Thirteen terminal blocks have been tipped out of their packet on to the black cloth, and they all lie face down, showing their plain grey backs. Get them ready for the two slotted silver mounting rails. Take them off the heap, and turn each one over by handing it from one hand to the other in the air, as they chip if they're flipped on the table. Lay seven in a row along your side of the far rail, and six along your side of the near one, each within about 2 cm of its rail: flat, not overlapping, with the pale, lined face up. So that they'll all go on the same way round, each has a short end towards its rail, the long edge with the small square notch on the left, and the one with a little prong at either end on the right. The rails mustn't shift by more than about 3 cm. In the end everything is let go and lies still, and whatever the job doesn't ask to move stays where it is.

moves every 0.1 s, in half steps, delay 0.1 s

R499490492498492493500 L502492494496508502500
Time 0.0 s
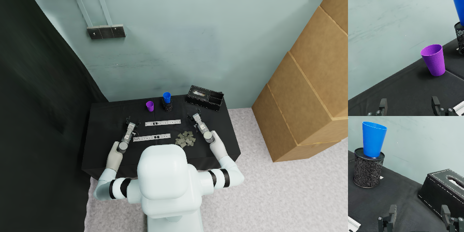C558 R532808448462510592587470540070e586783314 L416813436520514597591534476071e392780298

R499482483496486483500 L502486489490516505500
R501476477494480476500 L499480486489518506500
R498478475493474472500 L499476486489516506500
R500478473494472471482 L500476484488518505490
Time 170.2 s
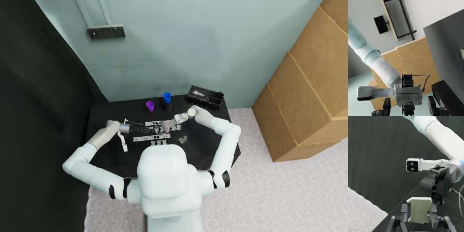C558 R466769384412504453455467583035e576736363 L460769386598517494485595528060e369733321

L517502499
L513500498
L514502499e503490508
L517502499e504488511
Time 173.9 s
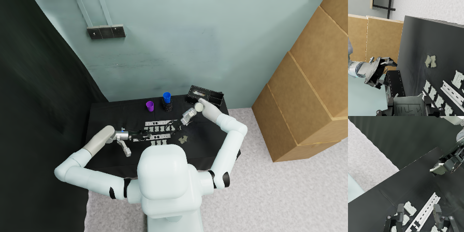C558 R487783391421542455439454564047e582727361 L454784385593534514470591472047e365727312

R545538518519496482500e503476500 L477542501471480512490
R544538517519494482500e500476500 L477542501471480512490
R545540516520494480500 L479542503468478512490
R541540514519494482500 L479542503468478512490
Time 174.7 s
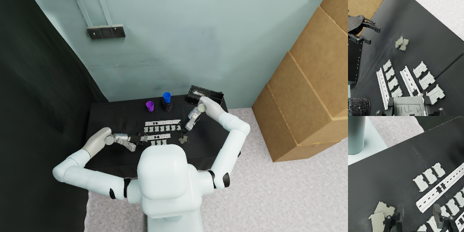C558 R504801397440572464422458546047e583722360 L445801387580556521474564428047e365725312

R533538511516494479500 L483546504469480510490
R529536507514496481500 L486544504469480510490
R527534505513496479500 L486544504468480512490
R526530504513494479500 L489542504468480512490
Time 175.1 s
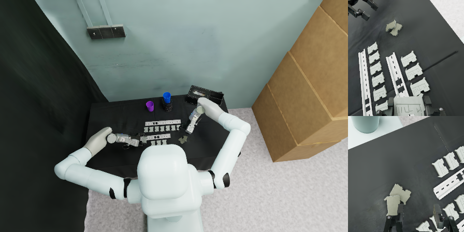C558 R510808400452582470415465540047e583721360 L442809388574564519481547414047e366725314

R522528506514494478500 L489538504469480510490
R516526503514496478500 L492534501469480510490
R511522502512496481500 L493530502472480510490
R506512500508496488500 L497518500483488507490
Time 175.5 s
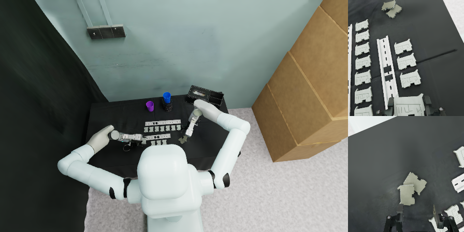C558 R516815401468592479409477534047e582719361 L440817389565574514494523403047e368725320

R506510500506496487500 L499516499483490507490
R506512500508498485500 L499518499481488507490
R506514500508498485500 L500518500481488507490
R504508498505498491500 L499510499489492504490
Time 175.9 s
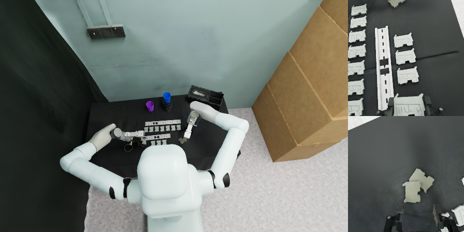C558 R517818401478596484406484532047e581718361 L439820390561579510503511401047e369726323

R504508498505498488500 L500510500489494504490
R503512500508498485500 L500514500485490505490
R500512497508496485500 L501516499485492505490
R500506497504498493500 L501508499493496502490
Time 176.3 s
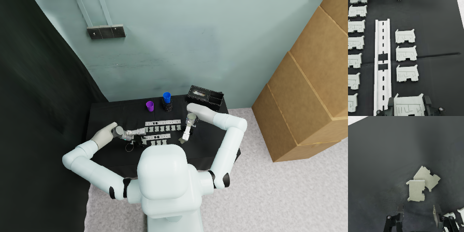C558 R518820402486598488405491530047e579717362 L439822390558581506509502400047e371726326

L500504497
L500502497
L501502496
L501502496
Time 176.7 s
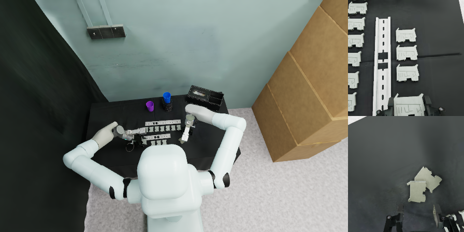C558 R518821401488599489405492529047e578717363 L439823390557582506510500400047e371726327

L501502496
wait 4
R499520499 L506514500
R496540496 L513524501
R495550490 L518536500500502500490
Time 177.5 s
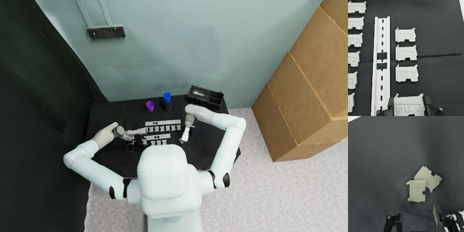C558 R517822402488599490405492529047e577718363 L440824390557582506510500401047e372727327

R495548490496500499500 L518542500500504500490
R495538493 L510538498
R495530493 L503530497
R497522495 L497522500
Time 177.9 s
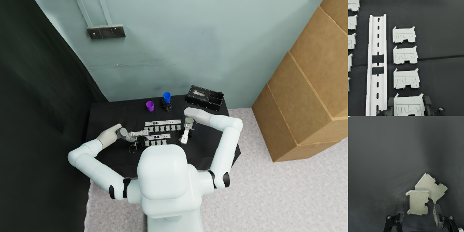C558 R517830401489599488405492530047e575722364 L443831390558582505508500400047e374730331

R498518496 L500516500
R500512497 L500510500
R499508499 L500506500
R500504500500500500476 L497504500499500501514
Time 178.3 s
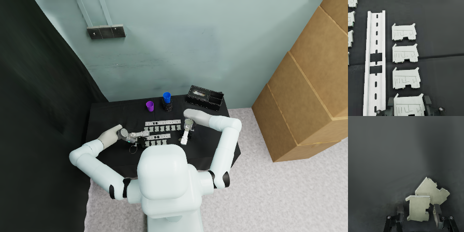C558 R516833400489599488405493530047e574724365 L443834390558582505509500400047e375731331

R500502500500500500476e504510498 L497504500499500501507
R500502497500500500483
R497502497499500501491
R499502499499500501491
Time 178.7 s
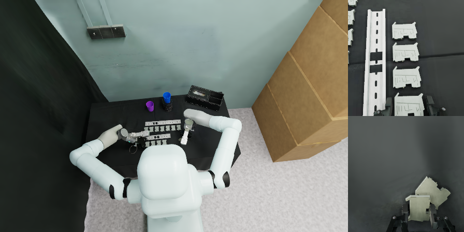C558 R516833400489599488405493530032e575725365 L443834390557582505509500400054e375732332

R499502499500500500491
R499486499 L501484501
R500468500 L503468503
R499456504510494504490 L506454505493494493500
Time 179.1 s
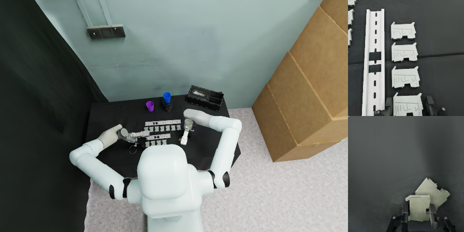C558 R516832399489599488405493530032e575724364 L443833390557582504508499400054e375731332

R495454509519490509490 L507452507487490488500
R493454505525486511490 L506454511484486485506
R495454506531484514490 L508456512481484486506
R492454503533482514490 L508456512479486484505
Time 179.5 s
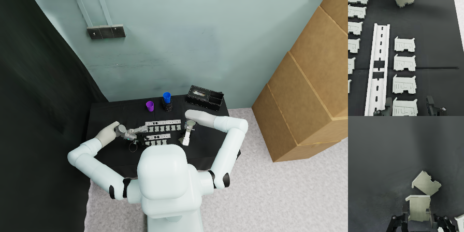C558 R515824401484599500403484520032e582719360 L445824390564577499515487402057e374729331

R492456501532484512490 L509456514479486484500
R489456501531484514490 L509458514481484486500
R490456502531484514490 L512458511481486486500
R490456502532484512490 L513458512479486484500
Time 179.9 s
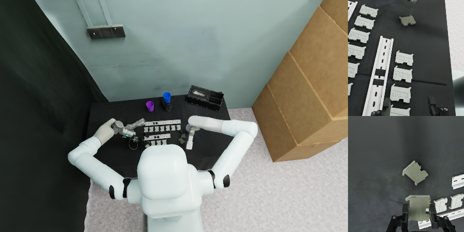C558 R513816401473594520404472503032e592716353 L447815391572569495523469408059e375729331

R487456502533484514490 L515458513479484484500
R486458501533482514490e544514456 L515460510479486484500
R489460501531484514490 L515460510479486484500
R486460501531484514490 L516462512478486486500
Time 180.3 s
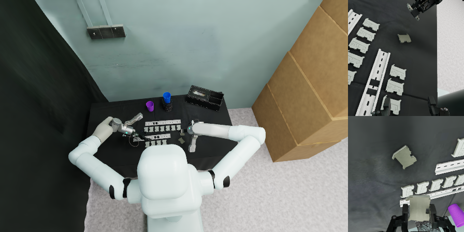C558 R510808402461584537408465483032e600717346 L450807393581559493527452416059e375730332

R486460501532484512490 L518460510478486486500
R484460500531484514490 L518460510479486484500
R486460501531484514490 L516462512479486484500
R487462502532486512490 L518464510479484484500
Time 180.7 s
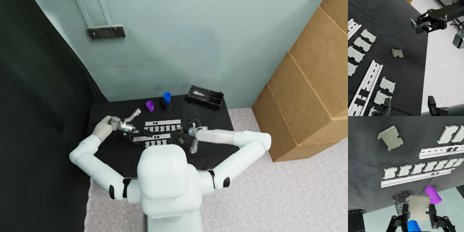C558 R506800402448570549415462463032e606719339 L454799395587548493529437428059e376730333

R486464501532486512490 L520462510479484484500
R484464500531484514490 L519464509478486486500
R484466500531484514490e515526474 L519464509478486486500
R485466502530486511490e513526479 L520464510479486484500
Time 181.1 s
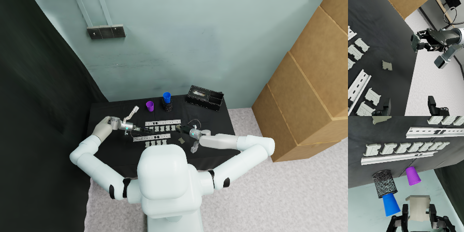C558 R503792402435552556424465444032e609721334 L458791397593537496529423443059e376731333

R483466501529486512490 L522464509479486484500
R482466503531484514490 L523464510479486484500
R483468507532486512490 L523464510479486484500
R483472507532486512490 L525466508479486484500
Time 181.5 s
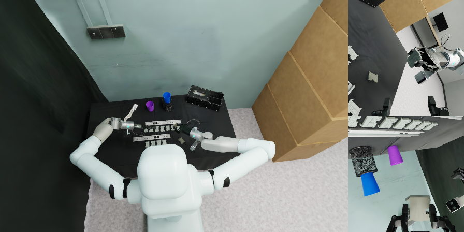C558 R498784402424532557435473429032e611725332 L463783400597526501524412458059e376732332

R479470506532484512490 L526468507478488486500
R479474506530484511490 L527470505478488486500
R476472506530484511490 L529470510479486484500e498518490
R475474507532484512490 L532474507479486484500e498520490
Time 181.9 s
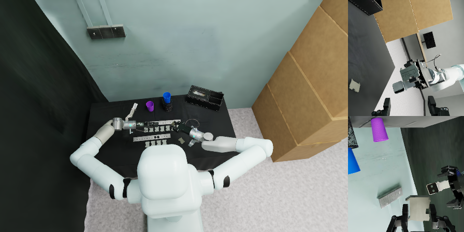C558 R493778402416513552447485417032e609727335 L468776402598516508518405475060e375734331

R472474510532484512490 L534476506478488483500
R478486510523490507490 L527484503484492488500
R484490510514494505490e487520515 L520494502490494494500
R488492508512496505490e491518510 L516496500493494493500
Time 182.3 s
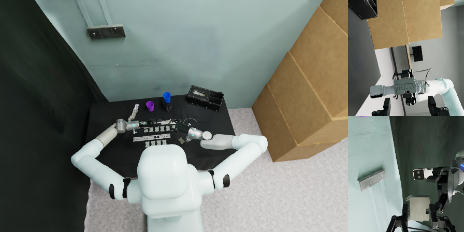C558 R488774403410498544456498410032e605729341 L473772404599508515510401489060e375736330

R489492509512496505490 L516496500493496493500
R491494508507498504490 L514498499493498496500
R495494506 L508498499e500516494
R499494504 L504500498e498514493
